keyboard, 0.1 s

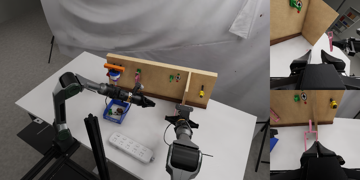R 241 869 669, 17 62 77, 96 8 -28, 2. L 92 857 765, 90 44 5, 28 -48 -83, 31. Camera 1018, 0 70 71, 100 0 0

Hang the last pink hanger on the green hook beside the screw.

R> a11 r10 w11 i3 q5 l2 x2 L> d1 r7 s8 k1 e2 l2
